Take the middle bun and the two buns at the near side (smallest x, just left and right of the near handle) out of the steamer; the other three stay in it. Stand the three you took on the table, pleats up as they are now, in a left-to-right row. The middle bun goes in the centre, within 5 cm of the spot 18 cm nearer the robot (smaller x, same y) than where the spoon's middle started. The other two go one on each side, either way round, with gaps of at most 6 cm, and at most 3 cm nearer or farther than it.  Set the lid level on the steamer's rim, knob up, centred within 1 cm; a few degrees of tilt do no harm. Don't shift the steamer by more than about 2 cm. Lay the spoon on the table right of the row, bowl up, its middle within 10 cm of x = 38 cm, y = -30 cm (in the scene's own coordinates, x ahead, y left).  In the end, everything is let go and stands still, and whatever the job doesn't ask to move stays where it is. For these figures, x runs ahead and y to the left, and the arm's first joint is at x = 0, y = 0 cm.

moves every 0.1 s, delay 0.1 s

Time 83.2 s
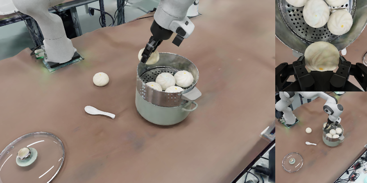C546 R509617405468594513455497411069e431526457

R505503501503499499490
R506503500503499499490
R505503500
R505502500
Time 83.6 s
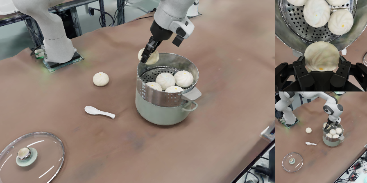C546 R509617405468594514455499410069e431526457

R505501499
R503500500
R502499500
hold
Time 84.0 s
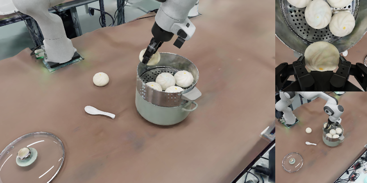C546 R511618405469594516455500410069e432527456

hold
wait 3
R486500501499503500490
R472500501499506500490
R458500502499509500490
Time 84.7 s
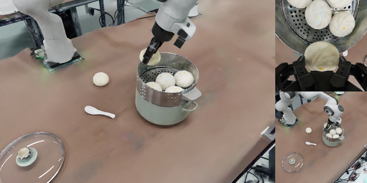C546 R510618405469594517455501411069e431526456

R448499504499511499490
R443499506498512499490
R442500508497513498490
R442503510496513499490
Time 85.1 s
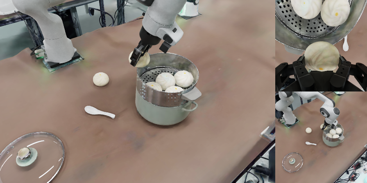C546 R497618403470593522447502415069e425523457

R443506511496513499490
R445510511496513499490
R446513510496513498490
R447516509496514498490
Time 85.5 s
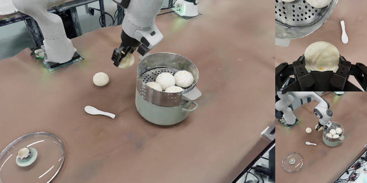C546 R482621404471593525438502422069e417518462

R448518509496514498490
R449520510496513499490
R450521510496513499490
R452521510496513498490
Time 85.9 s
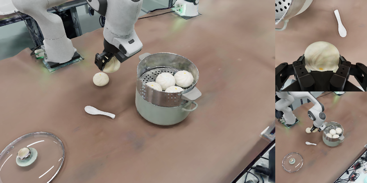C546 R469627404474593527430501429069e411515465

R452521510496513498490
R452521510496513498490
R452521510496513498490
R453521510496513498490
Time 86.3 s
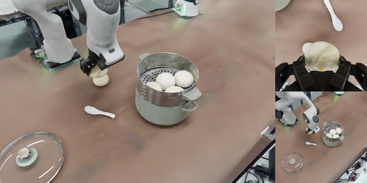C546 R454635404477593530421501438069e407514466

R454521510496513499490
R455521511496513499490
R455521511496513499490
R455520510496513498490
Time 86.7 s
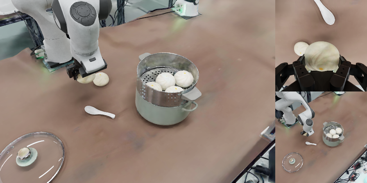C546 R443641404480593532416500446069e404513467

R455520510496513498490
R455520510496513499490
R456520510497512499490
R456521510497512499490
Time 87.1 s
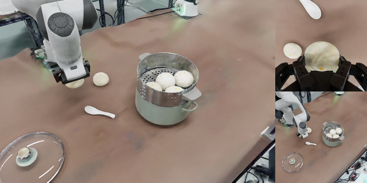C546 R430648404484593534410500457069e401513466

R457521510496511499490
R459525509496511499490
R461529509497511499490
R467536508497509499490
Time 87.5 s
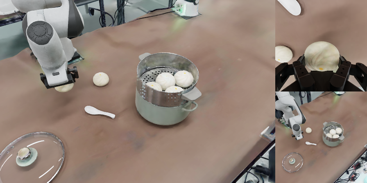C546 R417655405489593534405500469069e400514464

R473540507498506500490
R482535506498503500490
R489534505
R493532504
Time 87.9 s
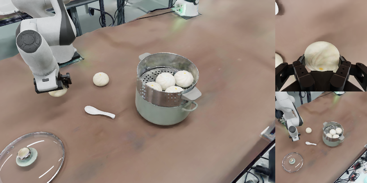C546 R412663406490594534404499473069e400515460

R494529503
R494526504
R494520503
R495517503
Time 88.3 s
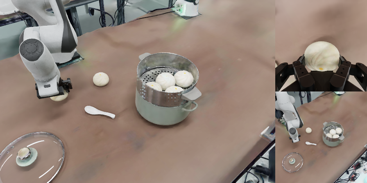C546 R411670406490593534404499473069e403517455

R496515502
R497514502
R497514502
R497515501
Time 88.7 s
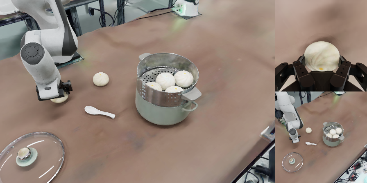C546 R411673406490594534404500474069e404518452

R498515501
R498513501
R498510501
R499507500
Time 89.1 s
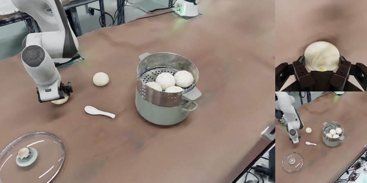C546 R410675407490593534404499474069e405519450

R499505500
R500504500
R499504501
R499504502
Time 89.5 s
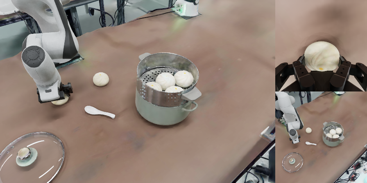C546 R411676406491594533404500473069e405520450

R499503503
R499501503
R499500503
R500499502
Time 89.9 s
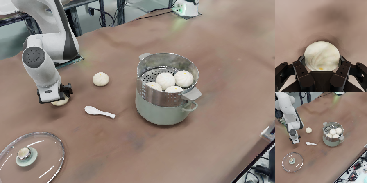C546 R410677406491594533404500473069e406520449

R500499502
R500498501
R500498501
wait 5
R500498500500500500516
R500498500500500500516
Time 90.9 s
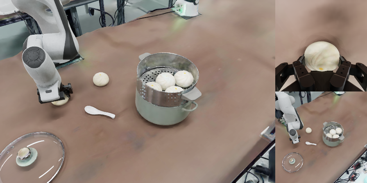C546 R410677407490594533404500473069e405520449

R500483500500500500516
R500467500500500500512
R506447500500501500500
R511430500499502500500
